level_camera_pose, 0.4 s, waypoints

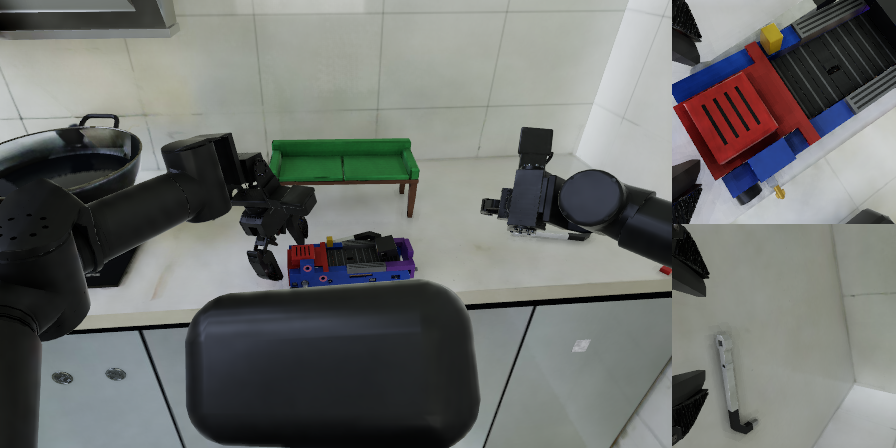R 376 461 732, 34 57 75, 93 -6 -37, 67. L -88 546 672, 32 94 11, -42 25 -87, 79. Camera 562, 0 55 83, 100 0 0
R594615433534557575593494463067 L478636418532594511458525413079

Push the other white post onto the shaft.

R601618437555555563577496436067 L478637418532594511458525413080
